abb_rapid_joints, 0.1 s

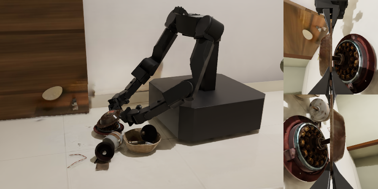R joints -29 10 36 -21 49 -19 -53, 504 -114 107, 57 80 -18, 42 -10 90, 2. L joints 28 -14 -53 43 -47 7 39, 482 28 133, 40 -87 -29, -43 10 -90, 2. Camera 960 1679 902, -33 -88 -34, -94 35 0
T_ROB_R: MoveAbsJ [-28.8,9.9,35.9,-20.8,48.6,-19.3,-53.2], vmax, fine, tool0;
T_ROB_R: g_MoveTo 2.5;
T_ROB_L: MoveAbsJ [28.4,-14.5,-53.2,43.1,-46.6,7.5,39.0], vmax, fine, tool0;
T_ROB_L: g_MoveTo 2.4;

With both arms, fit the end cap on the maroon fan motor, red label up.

T_ROB_R: MoveAbsJ [-28.9,9.7,35.6,-20.5,48.3,-19.1,-53.3], vmax, fine, tool0;
T_ROB_R: g_MoveTo 0.0;
T_ROB_L: MoveAbsJ [28.3,-14.6,-53.1,43.6,-46.3,7.3,38.8], vmax, fine, tool0;
T_ROB_L: g_MoveTo 0.0;
